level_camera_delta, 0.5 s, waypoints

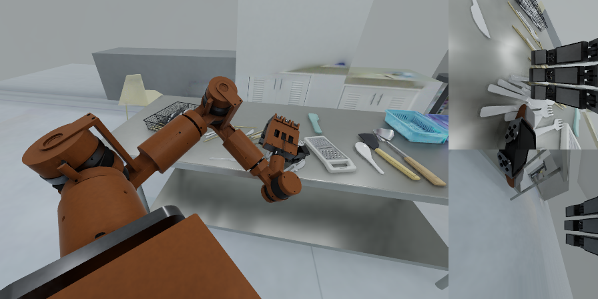R 644 739 -117, 39 81 45, -71 -5 70, 114, tips -129 -30 147, -227 -163 111, -204 -195 108, -176 -221 95. L 243 495 693, -15 96 25, -48 -29 83, 26, tips -135 67 121, -124 96 122, -98 121 121, -74 145 110. Base. Head 53 35. Camera 513, 0 57 82, 100 0 0

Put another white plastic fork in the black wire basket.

R500500500500500500500t500500500i501500501m501500501r500500500 L481500479500501500499t500500500i500500500m500500500r500500500 B500500500 E499500
